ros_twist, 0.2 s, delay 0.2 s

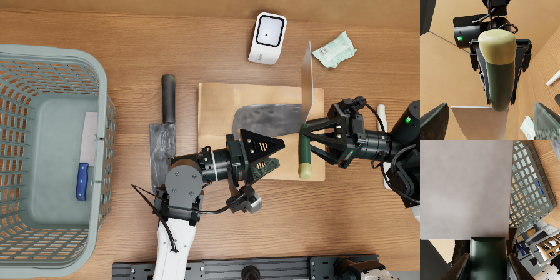R 353 -35 313, 15 97 -21, -47 -11 -87, 27. L 317 36 333, 17 -98 7, -47 -14 -87, 64. Camera 296 205 851, 9 -9 -99, -1 -100 9

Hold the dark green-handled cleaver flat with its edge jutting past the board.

right_twist: {linear: {x: -0.001, y: -0.002, z: 0.000}, angular: {x: 0.00, y: 0.00, z: 0.00}}
right_gripper: {position: 0.000}
left_twist: {linear: {x: -0.004, y: -0.001, z: 0.001}, angular: {x: 0.02, y: -0.02, z: -0.01}}
left_gripper: {position: 0.065}
